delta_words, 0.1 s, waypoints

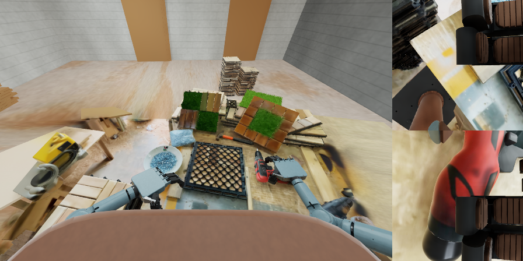R 429 681 374, 3 100 -6, -42 -4 -91, 106, tips -75 -55 119, -107 -175 113, -84 -189 108, -14 -81 61, 5 -92 52. L -128 596 217, -3 96 -26, 41 25 88, 117, tips -78 56 118, -105 187 106, -80 198 102, -12 82 61, 8 92 53. Base. Camera 711, 0 68 73, 100 -1 0

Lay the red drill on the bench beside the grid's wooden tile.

R up 50 tipaway 0 open 4t500500500i500500500m500500500r500500500l500500501 L up 1 away 1 tipaway 0 open 3t500501500i501499501m500500500r500500500l500500500 B500500500
